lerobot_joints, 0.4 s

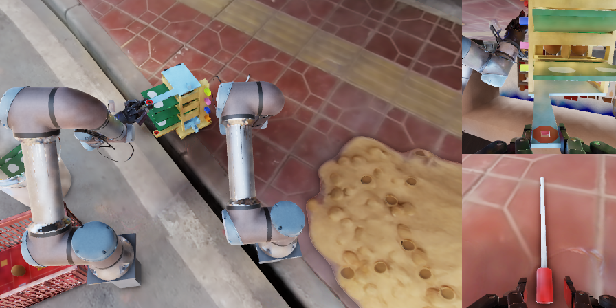R joints 88 -28 92 -188 -106 -160, 772 -270 195, 52 -29 -80, -45 -89 4, 46. L joints 85 -46 111 -90 -214 159, 628 155 429, 43 -87 25, 90 44 -1, 33. Camera -335 -2 1546, 51 -13 -85, -14 -99 6
{"right_j1.pos": 87.7, "right_j2.pos": -28.0, "right_j3.pos": 92.3, "right_j4.pos": -188.0, "right_j5.pos": -106.3, "right_j6.pos": -160.4, "right_grip.pos": 53, "left_j1.pos": 84.6, "left_j2.pos": -45.5, "left_j3.pos": 110.8, "left_j4.pos": -89.9, "left_j5.pos": -214.5, "left_j6.pos": 159.1, "left_grip.pos": 38}

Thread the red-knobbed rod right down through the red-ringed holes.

{"right_j1.pos": 87.3, "right_j2.pos": -26.3, "right_j3.pos": 90.5, "right_j4.pos": -187.6, "right_j5.pos": -106.0, "right_j6.pos": -160.7, "right_grip.pos": 53, "left_j1.pos": 84.6, "left_j2.pos": -45.5, "left_j3.pos": 110.8, "left_j4.pos": -89.9, "left_j5.pos": -214.5, "left_j6.pos": 159.1, "left_grip.pos": 0}
